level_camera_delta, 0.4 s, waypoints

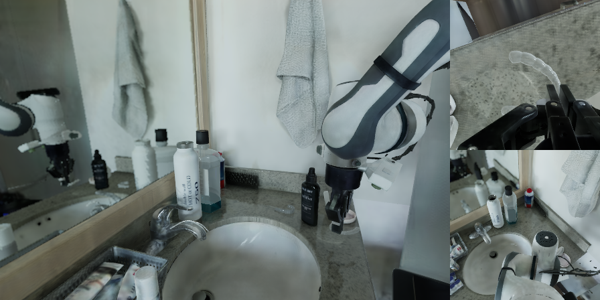R 269 341 529, 1 100 2, -66 2 -75, 8. Camera 402, -1 25 97, 100 3 0

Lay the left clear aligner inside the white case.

R534497520495445503492
